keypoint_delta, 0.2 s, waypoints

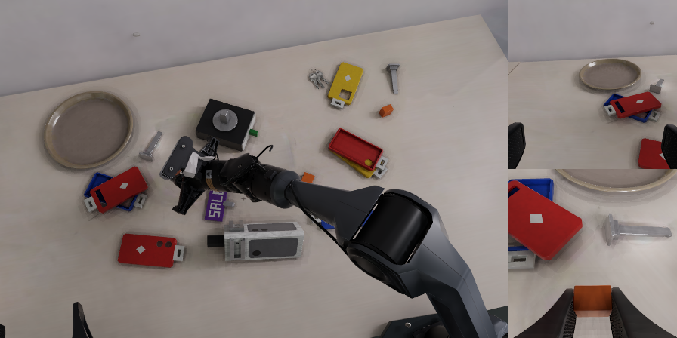R -164 714 286, -71 64 30, 37 -2 93, 23. L -311 572 -4, -28 23 93, 96 10 27, 100. Camera 764, 0 92 38, 100 0 0

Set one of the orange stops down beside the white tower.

R487480444518505534494495490 L500500500500500500500500500
